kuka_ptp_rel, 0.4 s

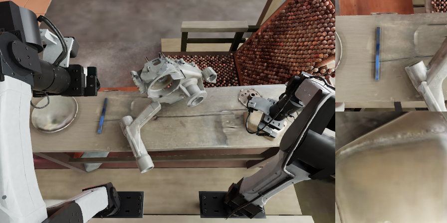R joints -31 108 70 -55 -5 -92, 283 -358 27, 2 9 -100, 87 -49 -3, 98. L joints 13 76 97 -83 5 10, 273 244 301, 46 0 -89, 1 -100 0, 98. Camera -7 6 696, 46 1 -89, 0 -100 -1

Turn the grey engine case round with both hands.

R: PTP_REL {A1 2.14, A2 -6.63, A3 1.48, A4 -7.38, A5 -0.41, A6 5.75}
R: GRIP(98.0)
L: PTP_REL {A1 -0.44, A2 -1.64, A3 -3.94, A4 4.40, A5 3.50, A6 4.60}
